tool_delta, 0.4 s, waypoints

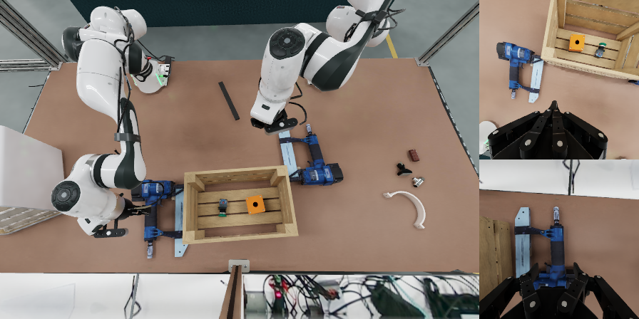R -423 790 53, -2 100 -6, -100 -3 -8, 80. L 89 622 345, 0 100 1, -96 0 -27, 0. Camera 937, -2 94 34, 100 2 0

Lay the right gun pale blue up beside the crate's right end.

R501500497500501500499 L500500500500500500501
